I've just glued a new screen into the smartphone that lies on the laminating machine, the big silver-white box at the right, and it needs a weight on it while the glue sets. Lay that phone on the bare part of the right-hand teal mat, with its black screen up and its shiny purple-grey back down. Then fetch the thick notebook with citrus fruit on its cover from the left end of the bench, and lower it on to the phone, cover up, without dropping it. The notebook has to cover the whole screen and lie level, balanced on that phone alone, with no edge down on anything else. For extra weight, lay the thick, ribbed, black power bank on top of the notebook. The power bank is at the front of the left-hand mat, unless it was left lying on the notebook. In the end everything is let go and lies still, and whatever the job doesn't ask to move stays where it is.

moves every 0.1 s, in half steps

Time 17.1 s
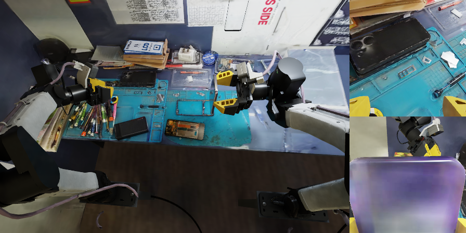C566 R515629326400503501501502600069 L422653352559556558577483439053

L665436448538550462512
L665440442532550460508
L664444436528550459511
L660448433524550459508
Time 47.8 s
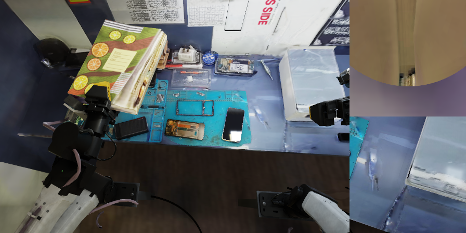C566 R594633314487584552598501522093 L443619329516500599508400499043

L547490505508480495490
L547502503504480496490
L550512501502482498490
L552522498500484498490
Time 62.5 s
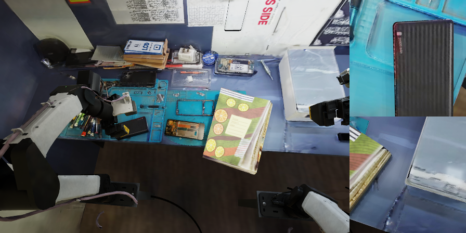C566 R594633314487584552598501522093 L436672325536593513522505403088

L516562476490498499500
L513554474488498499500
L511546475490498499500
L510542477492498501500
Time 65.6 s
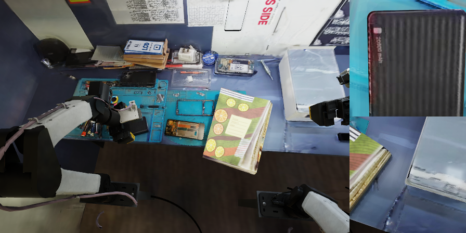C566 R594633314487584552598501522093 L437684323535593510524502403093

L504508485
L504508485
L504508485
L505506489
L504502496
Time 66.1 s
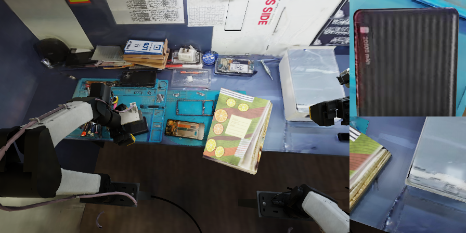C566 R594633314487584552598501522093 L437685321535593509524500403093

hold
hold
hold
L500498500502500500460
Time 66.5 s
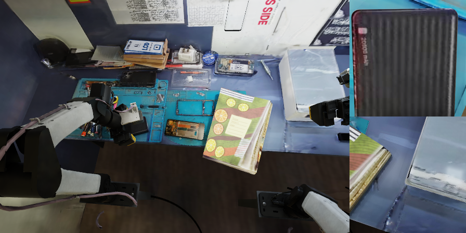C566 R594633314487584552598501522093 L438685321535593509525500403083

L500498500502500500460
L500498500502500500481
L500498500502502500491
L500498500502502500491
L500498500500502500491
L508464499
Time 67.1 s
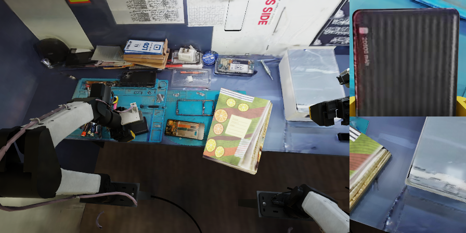C566 R594633314487584552598501522093 L438685321535593508525499403063

L514430501
L529402511506498499490
L540384540518494496490
L561396548519488494490
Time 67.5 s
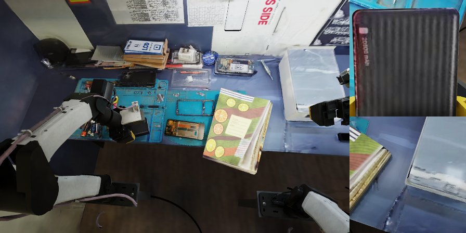C566 R594633314487584552598501522093 L440677317533594504523496403063

L576418538513482495490
L575440526507480493490
L577446524505476493490
L582448529508472495490
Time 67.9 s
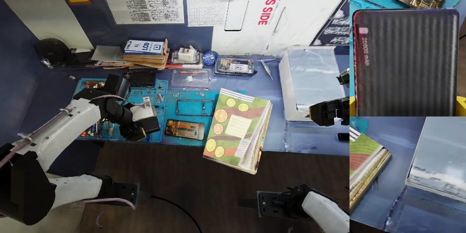C566 R594633314487584552598501522093 L451671317532595506527498404063

L592446534509472493490
L568452537509474493490
L568456535507472493490
L576462534506472495490
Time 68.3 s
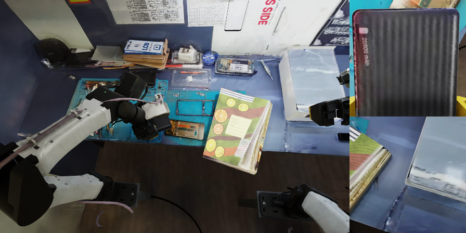C566 R594633314487584552598501522093 L464668317530595511536499407063

L596458534507474493490
L574458536507476493490
L574458534509474493490
L580458536509474493490
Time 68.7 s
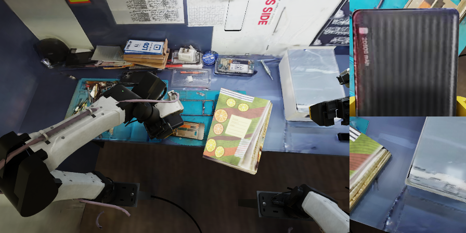C566 R594633314487584552598501522093 L475667318528595513543500410063

L598456534509474493490
L578456534509478491490
L578456534509476491490
L584456535509476493490
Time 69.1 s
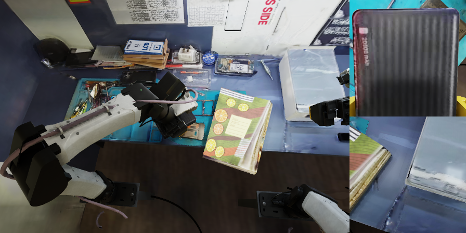C566 R594633314487584552598501522093 L486665319526595516550501414063

L600454534509474493490
L575458528507478493490
L573460526507476493490
L579460528508476495490
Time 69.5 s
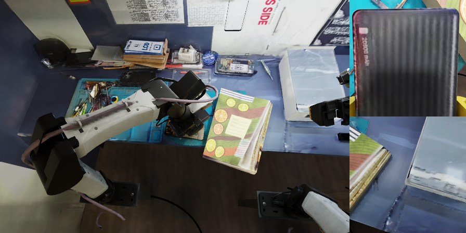C566 R594633314487584552598501522093 L498664319525595518557501418063

L598458528509476493490
L577458526509480493490
L575462524509480493490
L579468528510478495490
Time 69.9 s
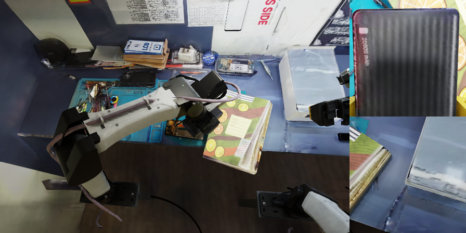C566 R594633314487584552598501522093 L509662319523595520563501422063

L592472528511480493490
L595482524509482493490
L593490522509484493490
L583492525509486493490
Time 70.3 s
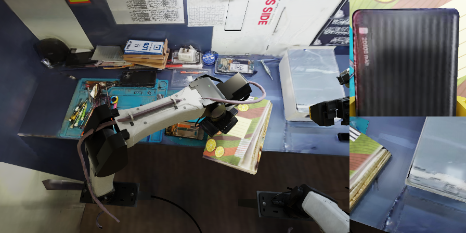C566 R594633314487584552598501522093 L523665320521595522567502426063

L573498524509490493490
L563496523509492493490
L559494524509492493490
L553488523509494493490
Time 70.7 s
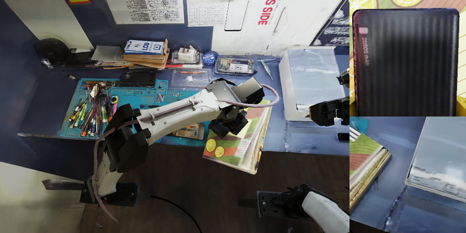C566 R594633314487584552598501522093 L530670320521595522568502427063

L544482519509494493490
L532484521511496493490
L524484522511496493490
L522488522511496493490
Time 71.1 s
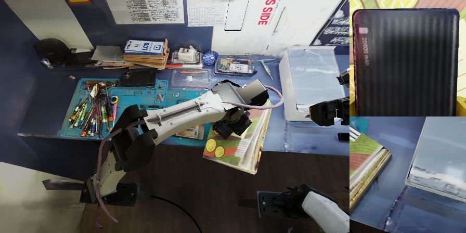C566 R594633314487584552598501522093 L534671320521595522569502427063

L520494520509496493490
L516502518508496495490
L514508515508496497490
L509508513506496499490
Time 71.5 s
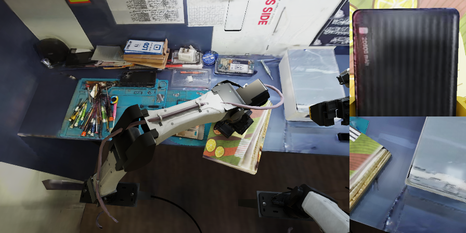C566 R594633314487584552598501522093 L535672321524594524569501428063

L505506513506496501490
L505500513506496499490
L505500513506496499490
L505500513506498499490
L505500513506498499490
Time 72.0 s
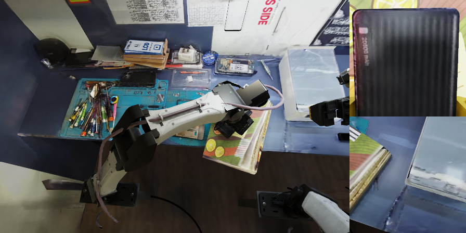C566 R594633314487584552598501522093 L536672321523594524569501428063

L505500512506498499490
L505500512
L503500510
L503500510
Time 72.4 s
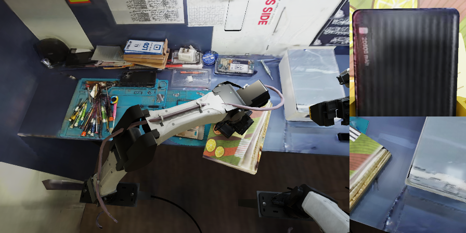C566 R594633314487584552598501522093 L536672321524594525569502428063

L503500510
L501502508
L498502504
hold
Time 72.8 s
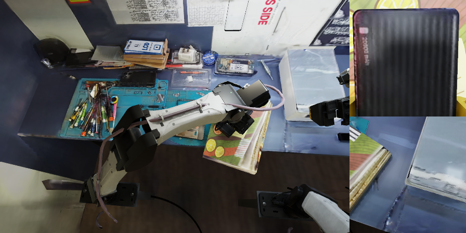C566 R594633314487584552598501522093 L536672322524594526570502428063

L500500502500500502524
L500500502500500502524
L500498498498500500515
L499500492
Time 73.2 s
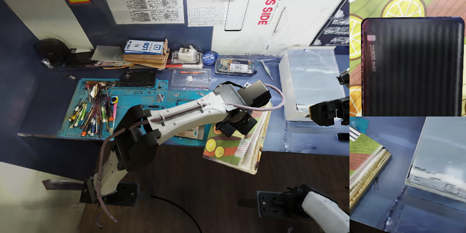C566 R594633314487584552598501522093 L536672324523593529570505429086

L499500490
L501500490
L492468481
L483436474
L465404474501500494500
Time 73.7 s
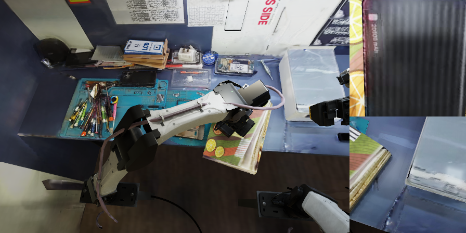C566 R594633314487584552598501522093 L533671321519595526570506429086

L457370472508500485500
L436352467512502481500
L416362463514502482500
L435418471509502491500
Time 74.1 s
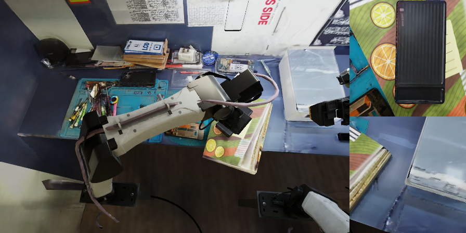C566 R594633314487584552598501522093 L525649318529590531571502429086

L460466482
L479502490
L481514492501502508500
L483508494
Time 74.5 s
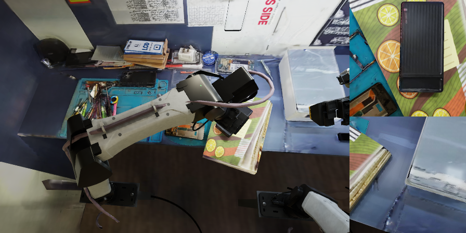C566 R594633314487584552598501522093 L523646317530590532571501429086

L483508494
L487502493
L493494495
L496490496
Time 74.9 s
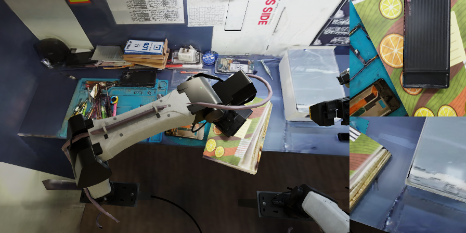C566 R594633314487584552598501522093 L522648316528590532570503429086

L498490496
L498494498
hold
hold
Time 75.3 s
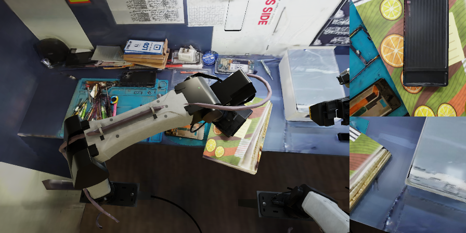C566 R594633314487584552598501522093 L522647316529590533570503429086

hold
hold
hold
hold
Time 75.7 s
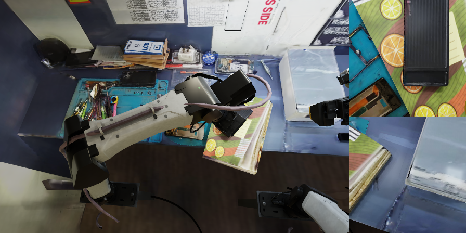C566 R594633314487584552598501522093 L521647316529590533570504429086

hold
hold
hold
hold
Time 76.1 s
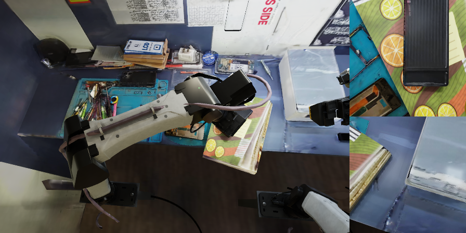C566 R594633314487584552598501522093 L521647316529590533570504429086

hold
hold
hold
hold
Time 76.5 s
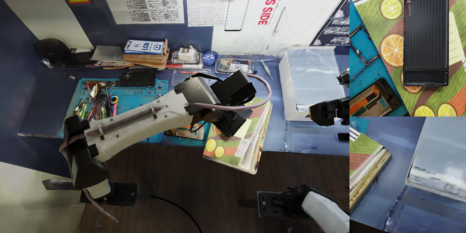C566 R594633314487584552598501522093 L521647316529590533570504429086

done
